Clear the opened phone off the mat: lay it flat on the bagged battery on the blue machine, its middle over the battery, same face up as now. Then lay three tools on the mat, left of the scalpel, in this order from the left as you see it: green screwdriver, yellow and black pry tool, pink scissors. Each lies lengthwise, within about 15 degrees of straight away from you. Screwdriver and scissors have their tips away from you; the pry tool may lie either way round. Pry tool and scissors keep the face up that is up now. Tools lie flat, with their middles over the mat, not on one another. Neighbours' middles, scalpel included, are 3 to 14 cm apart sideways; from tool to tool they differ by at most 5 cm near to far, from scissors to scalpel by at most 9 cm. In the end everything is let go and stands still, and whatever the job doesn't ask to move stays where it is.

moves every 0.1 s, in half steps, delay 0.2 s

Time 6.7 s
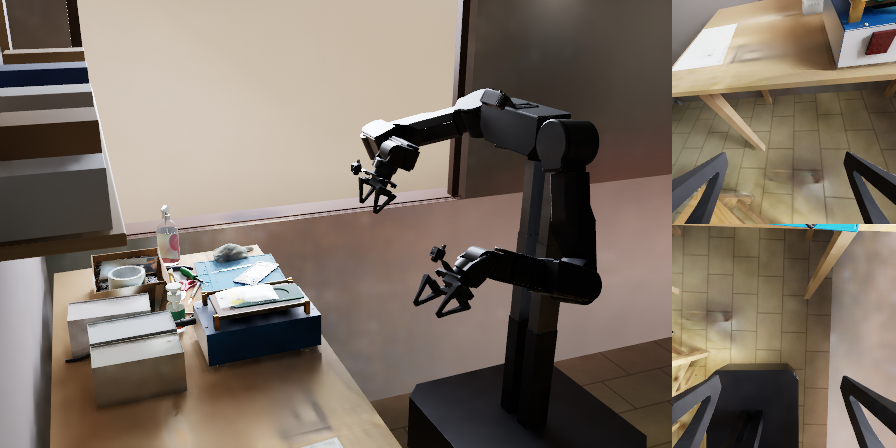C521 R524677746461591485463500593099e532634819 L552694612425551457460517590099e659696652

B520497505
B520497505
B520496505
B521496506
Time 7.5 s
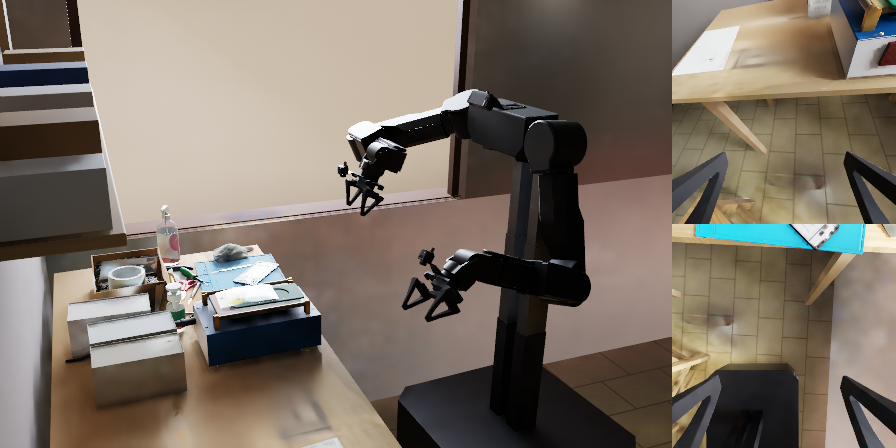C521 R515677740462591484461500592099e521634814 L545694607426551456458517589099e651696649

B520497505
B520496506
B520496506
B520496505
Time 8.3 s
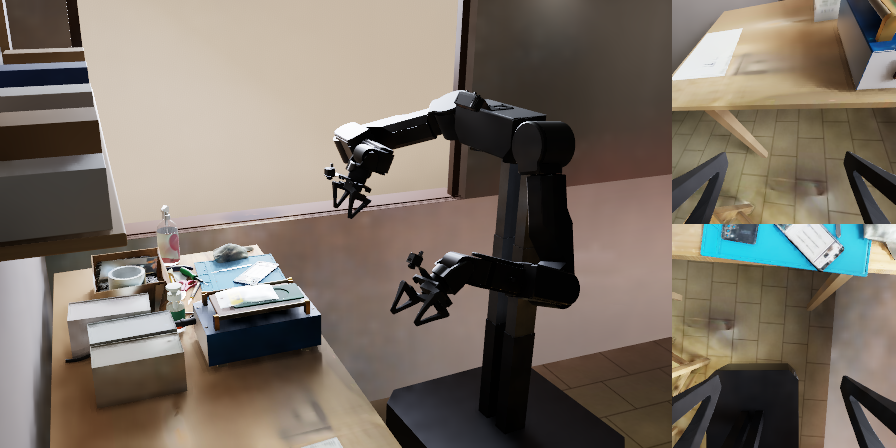C521 R505677734462591483459500591099e510634808 L539694602427551454456517588099e644696646

B520497505
B520496505
B520496506
B520496506
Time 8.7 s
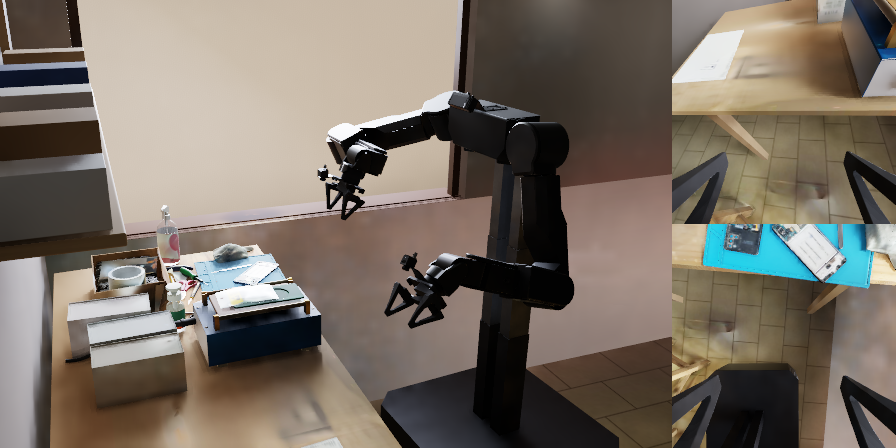C521 R500677731462591483458500591099e503634805 L535694599428551453455517588099e639696645

B520496505
B521497505
B521497505
B521497505
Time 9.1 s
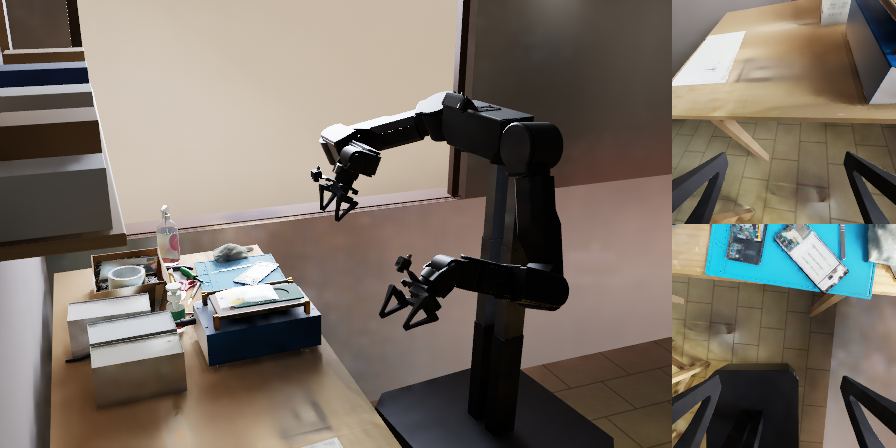C521 R495677728462591482457500590099e498634802 L531694596428551453454517587099e635696643

B521497506
B520497506
B520497505
B520497505
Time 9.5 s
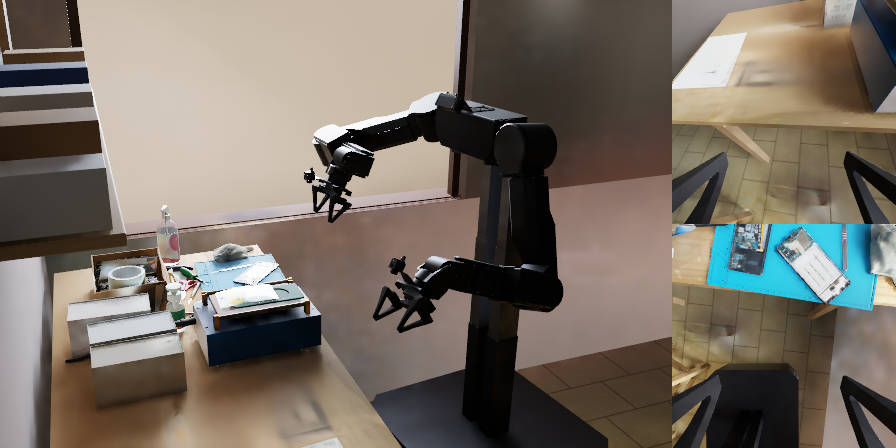C521 R490677725462591482456500590099e492634799 L528694594429551452453517587099e631696642

B520497505
B520497505
B521497505
B521497505
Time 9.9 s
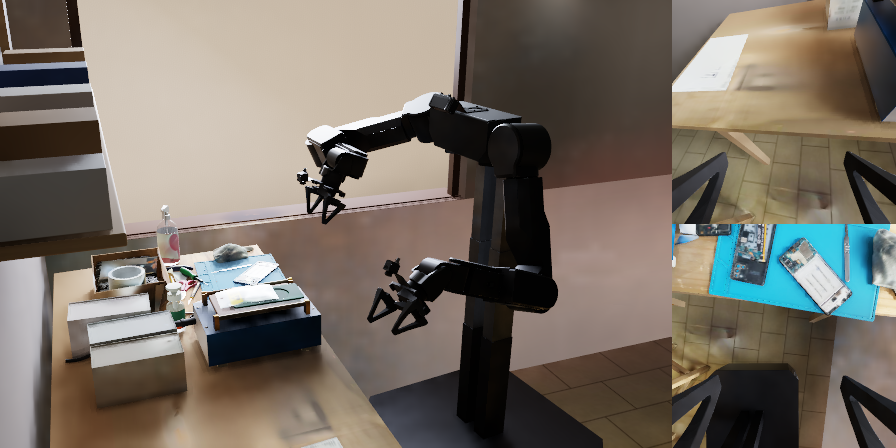C521 R486677722463591482455500589099e487634796 L525694591429551451453517586099e628696640

B521497505
B521497506
B520497506
B520497505
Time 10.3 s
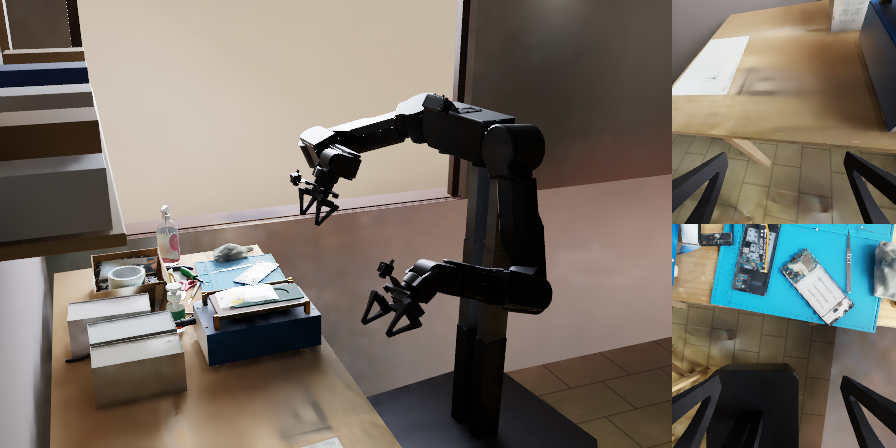C521 R481677720463591481454500589099e482634793 L522694589430551450452517586099e624696639

B520497505
B520497505
B521498505
B521498506
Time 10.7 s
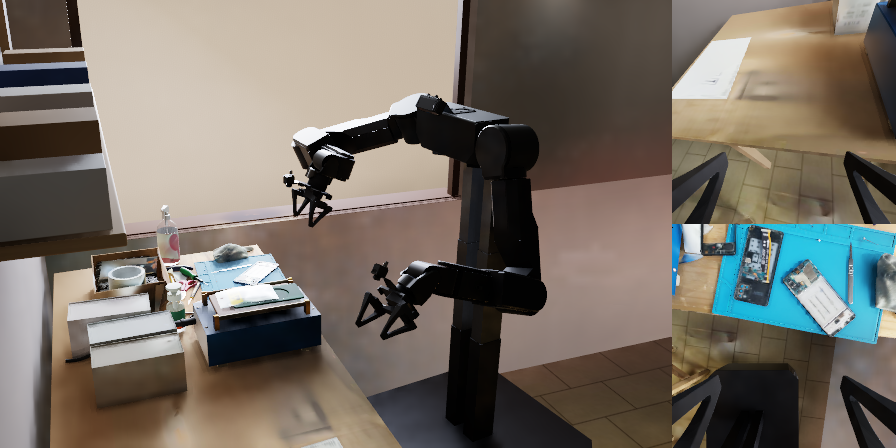C521 R476677716463591481453500588099e476634790 L518694586430551450451517585099e620696637

B521498506
B521498505
B521498505
B520498505
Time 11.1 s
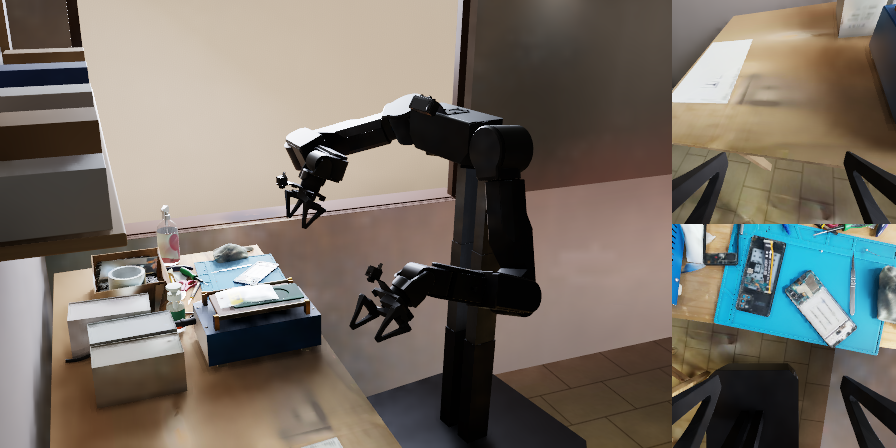C521 R472677713463591480452500588099e471634787 L515694583431551449450517585099e617696636

B520498505
B520498505
B521498506
B521498505
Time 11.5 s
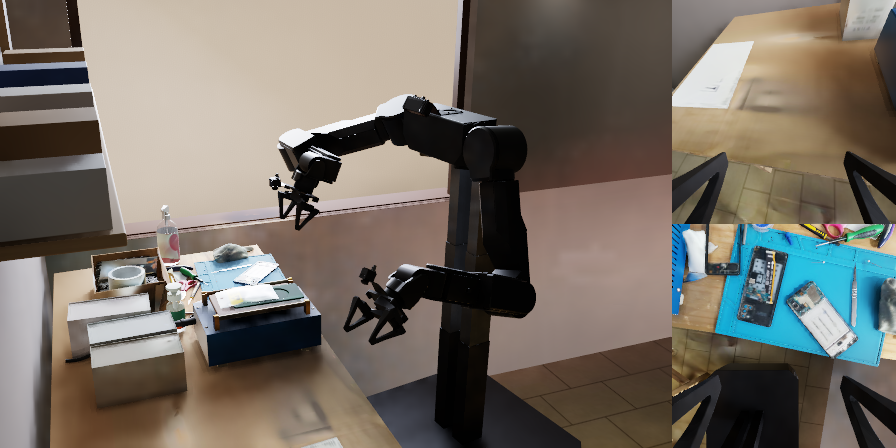C521 R468677710463591480451500587099e466634784 L512694581431551448449517584099e613696634

B521498505
B521498506
B521498505
B521498505
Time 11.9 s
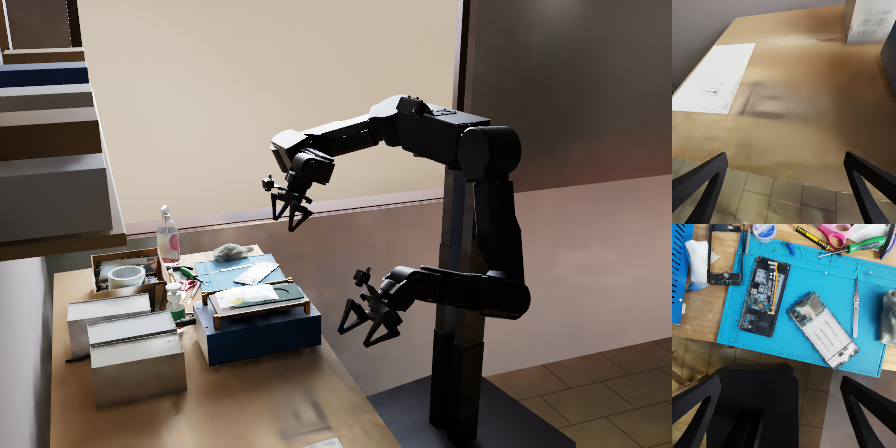C521 R463677706464591480450500587099e460634780 L509694577432551447448517584099e609696632

B521498505
B520498505
B520498506
B520498506
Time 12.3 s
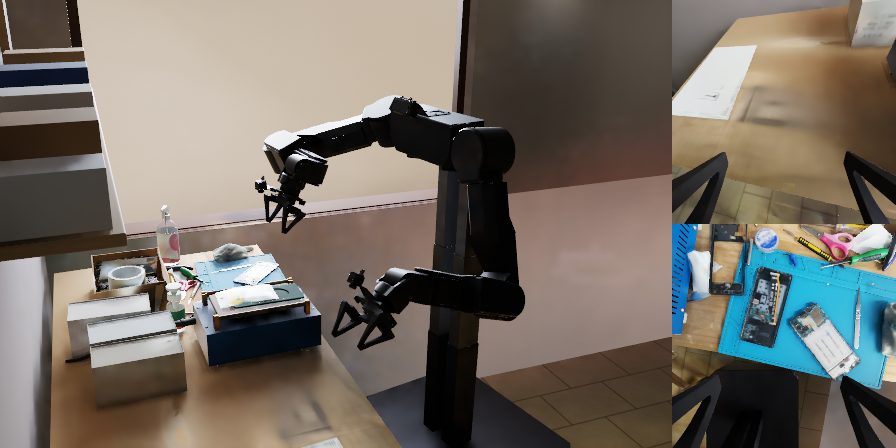C521 R459677703464591479450500586099e455634777 L506694575432551447447517583099e606696630

B520498506
B521498505
B521498505
B521498505
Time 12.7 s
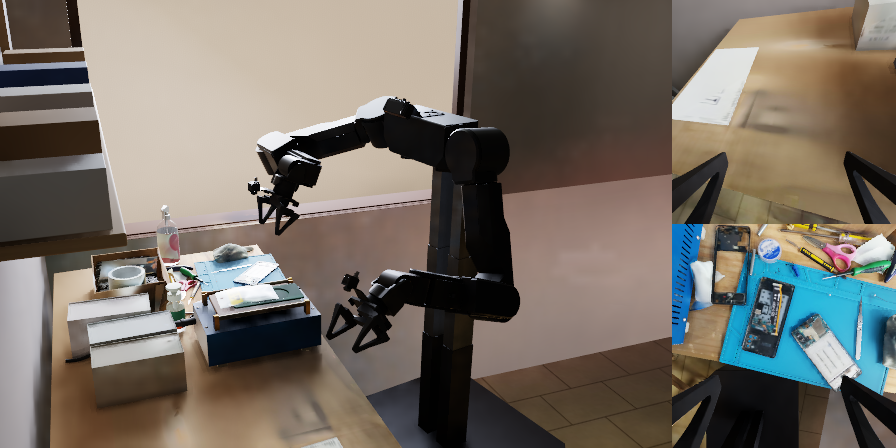C521 R454677700464591479448500586099e450634773 L503694572433551446446517583099e602696628

B521498505
B521498505
B521498505
B521498505
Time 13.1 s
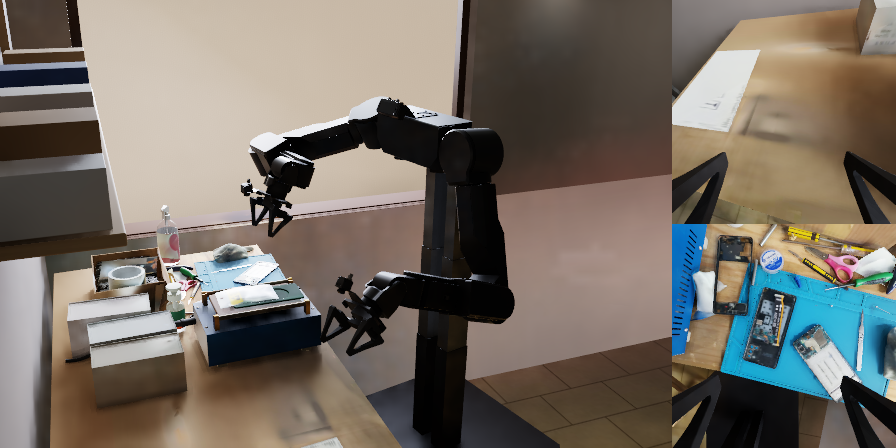C521 R449677696464591479448500585099e444634770 L499694569434551445445517582099e598696626

B520498505
B520498506
B515498504
B511499502
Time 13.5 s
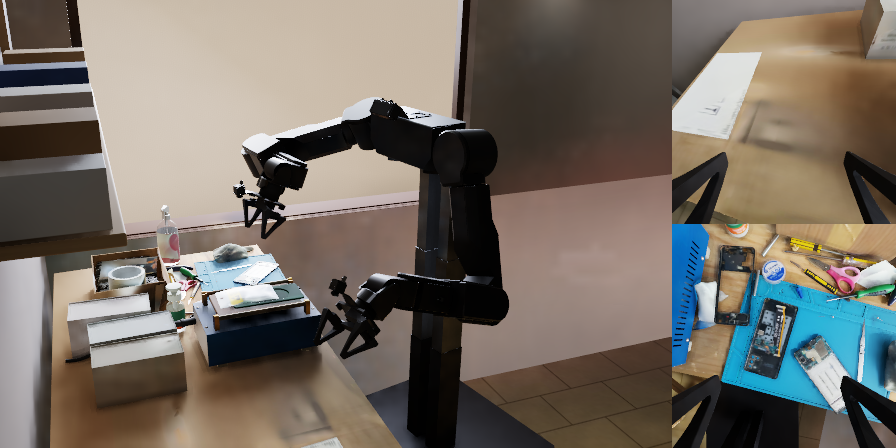C521 R445677693464591478447500585099e440634767 L496694566434551445445517582099e594696624

B506500501
hold
hold
hold
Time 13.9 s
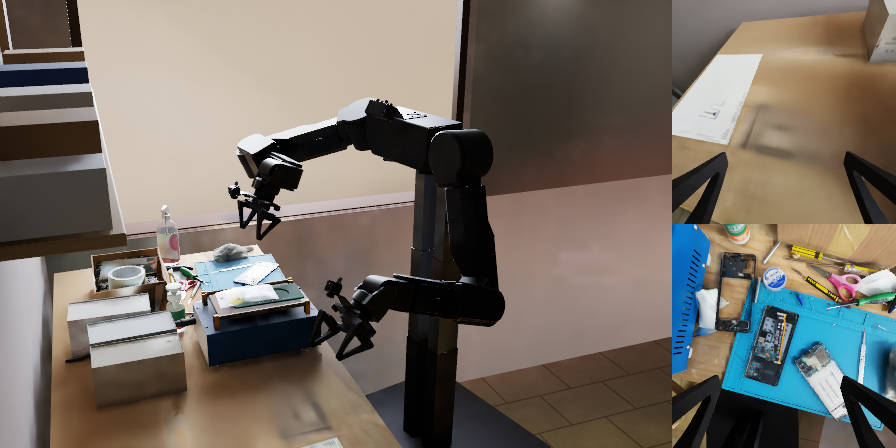C521 R443677691465591478446500584099e437634765 L495694565434551444444517581099e592696623

R500504507502494497500
R499508516506490494500
R495520537511486490500e517492559
R492526550514480490500e520480572
R488526559515480491500
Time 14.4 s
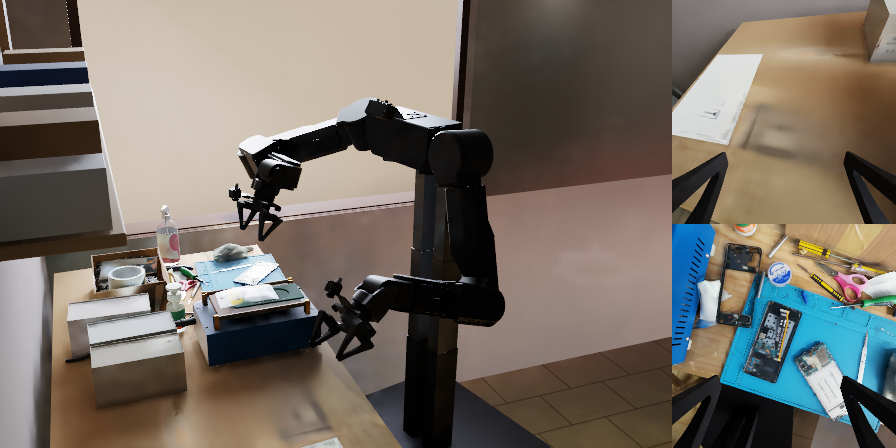C521 R444679692469593478440499580099e438635768 L495694564434551444444517581099e592696623

R491530558516478486500
R488536559518478487500
R482534562518480487500e520458553
R485536560519480486500e516454541
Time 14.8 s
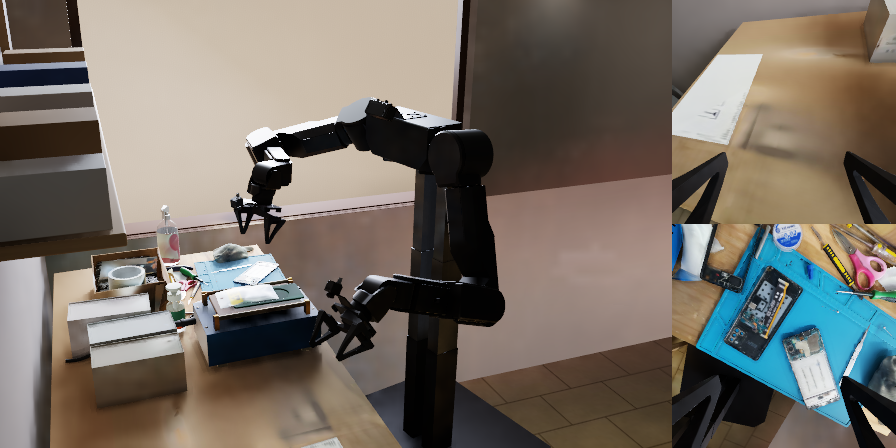C521 R445684701482597483424497565099e442631781 L495694564434551444444517581099e592696623

R479532558520478491500
R480532549518478490500
R484536547519478489500
R482542543514486493500
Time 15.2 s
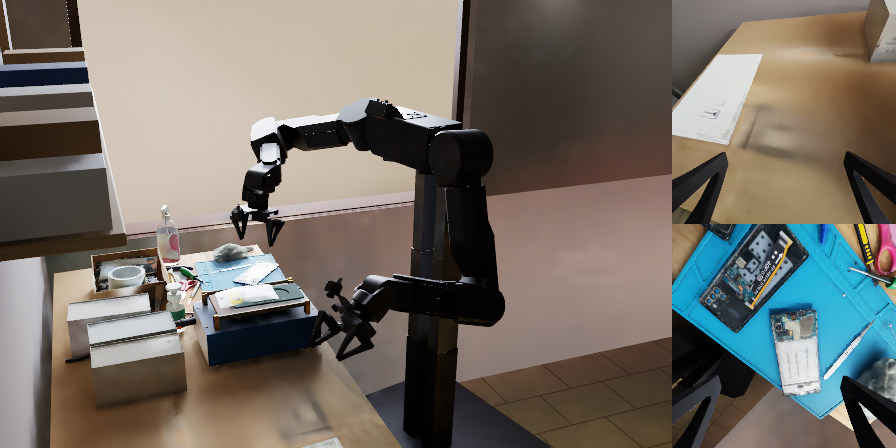C521 R445692711495600492411499545099e446625789 L495694564434551444444517581099e592696623

R482544536509494497500
R489542536509498497500e501490503
R495532530509500497500e498490499
R493524522506502499500
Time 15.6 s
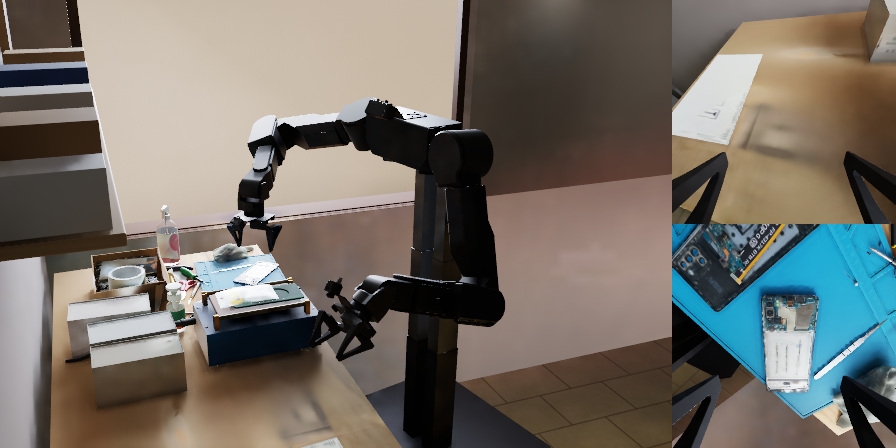C521 R443700716500600498407501536099e446624790 L495694564434551444444517581099e592696623

R487516509
R489518510
R495518511
R499522513
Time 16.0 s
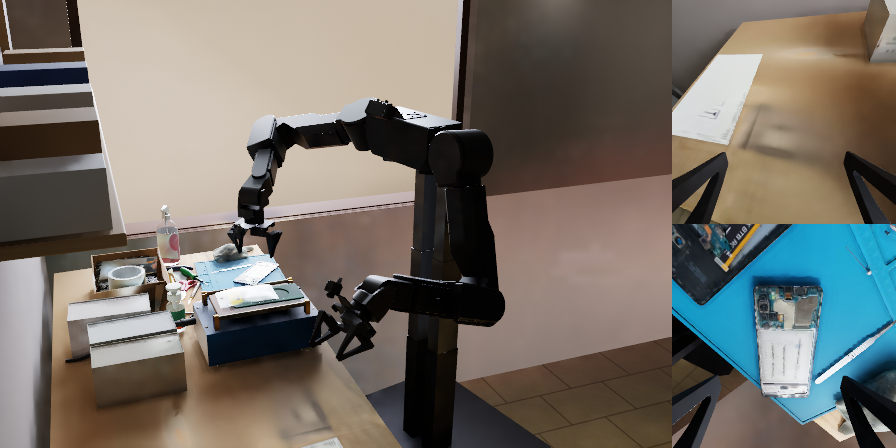C521 R443704718500600499407501536099e446625790 L495694564434551444444517581099e592696623

R502522511
R501522510
R501520510
R500516507
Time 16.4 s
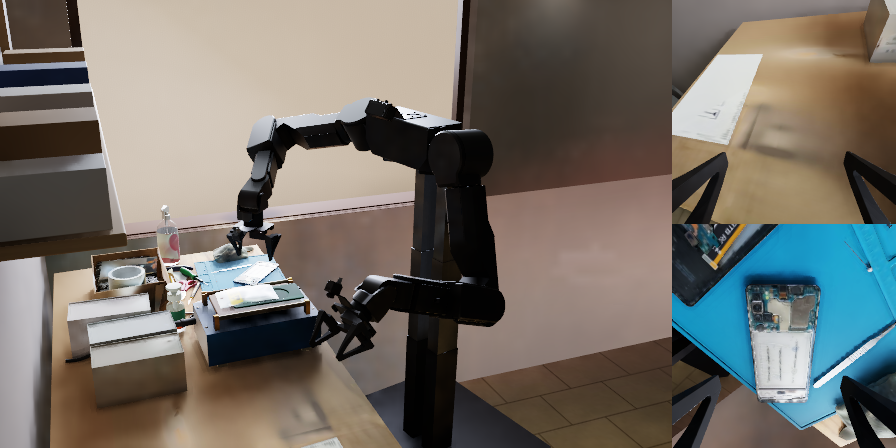C521 R442707719500600499407500537099e446625790 L495694564434551444444517581099e592696623

R501510506
R502506504
R502506504
R502506504
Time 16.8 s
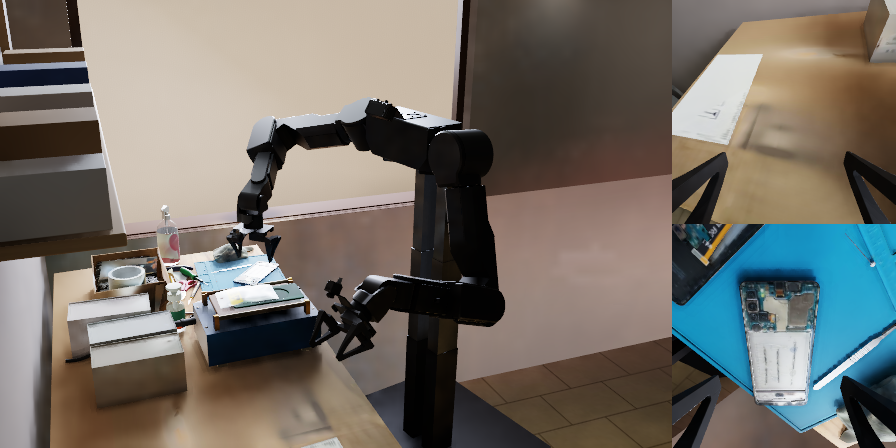C521 R442708720500600500407500537099e446626790 L495694564434551444444517581099e592696623

R502506504
R503504502
hold
hold
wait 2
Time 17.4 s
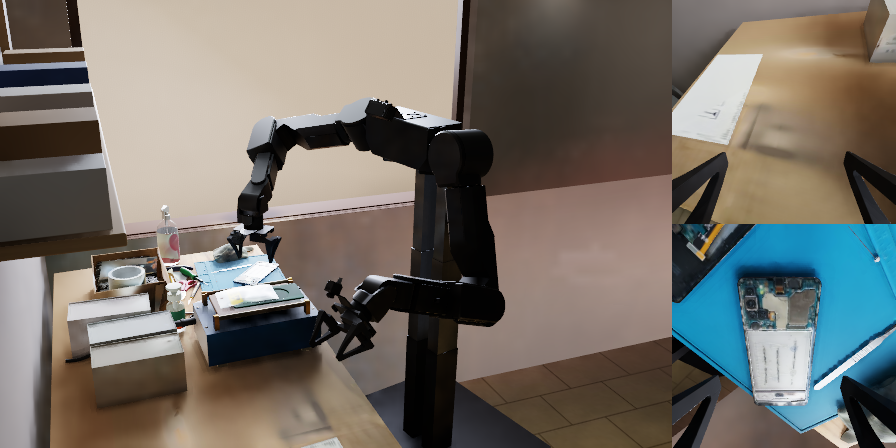C521 R442709720501600500407500537099e446626790 L495694564434551444444517581099e592696623

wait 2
R502514501
R502528501
R504524505
R502520504
R499516502
R501514503
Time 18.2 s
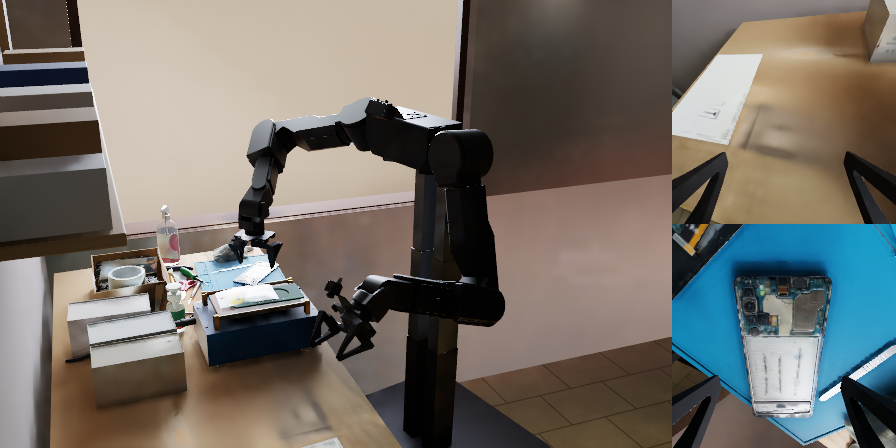C521 R443713720501600500407500537099e446628789 L495694564434551444444517581099e592696623

R500512500
R498510499
R500514500
R502508501
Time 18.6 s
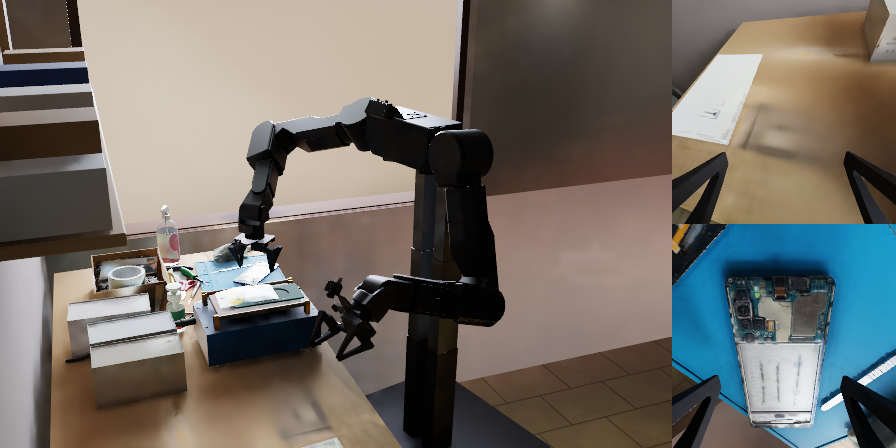C521 R442716720500600500407500537099e446629788 L495694564434551444444517581099e592696623

R499506502
R500504500
R500506500
R500506500
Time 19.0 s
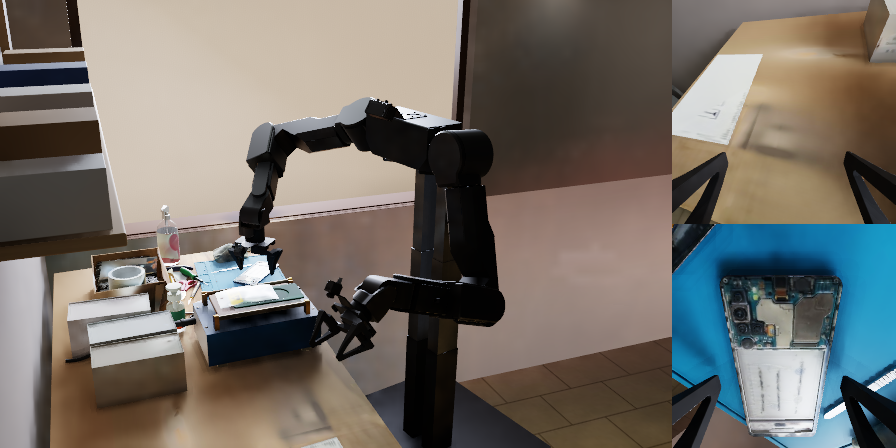C521 R443718720500600500407500537099e445631787 L495694564434551444444517581099e592696623

hold
hold
hold
hold
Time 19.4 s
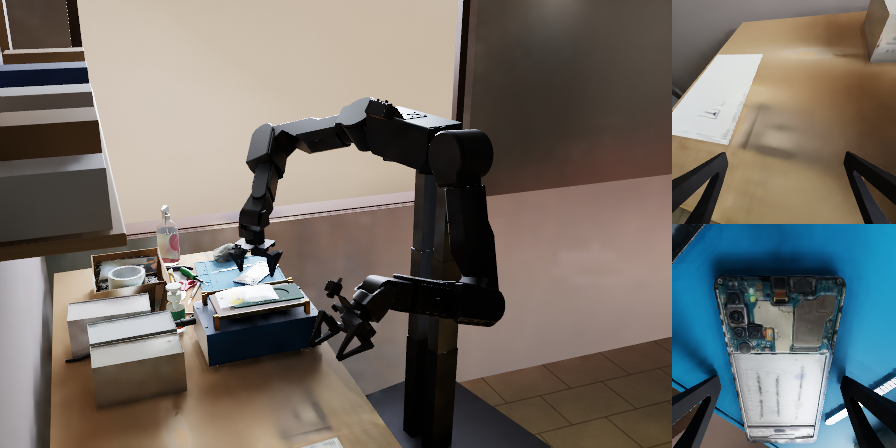C521 R443720720501600500407500537099e445631787 L495694564434551444444517581099e592696623

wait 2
R500498500500500500460
R500498500500500500460
R500498500500500500474
R502498501500500500487
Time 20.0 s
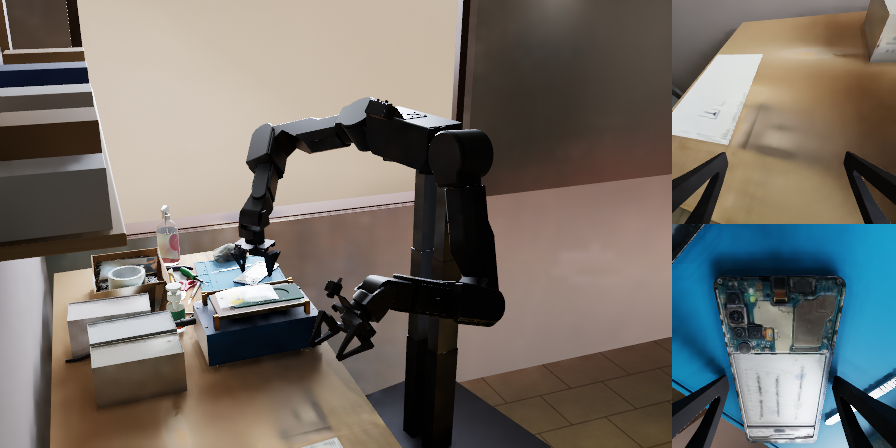C521 R443720720501600500407500537079e445631787 L495694564434551444444517581099e592696623

R502498501500500500487
R500498500500500500487
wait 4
R501474498
R501450498
R501418469499508502490
R497394441496516502490
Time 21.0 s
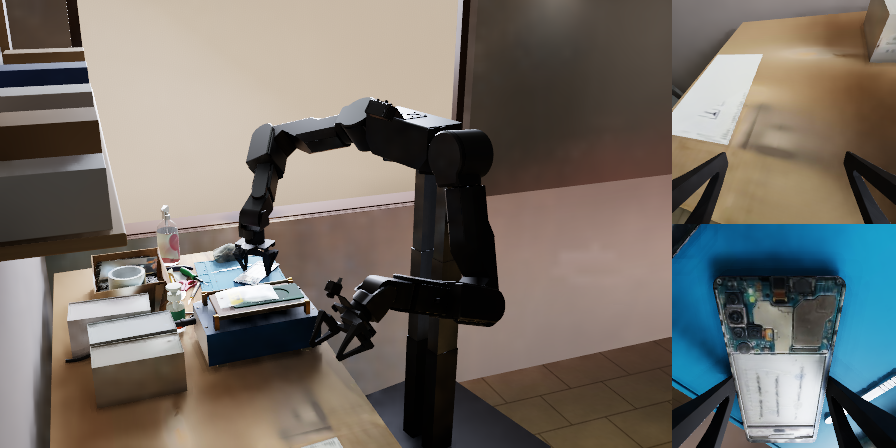C521 R443719721501600502407501537073e445631786 L495694564434551444444517581099e592696623

R496392402491520503490
R504404379490520505490
R513412373491518503490
R511410379492520502490
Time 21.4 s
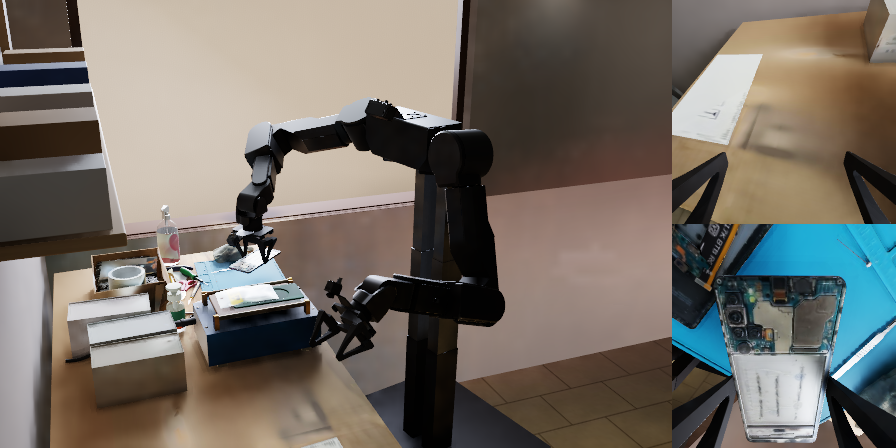C521 R443705712501600505415499552073e442629781 L495694564434551444444517581099e592696623

R505420396492518502490e466462405
R502434411493514503490e471452412
R495442430498514506490
R496464455499510502490
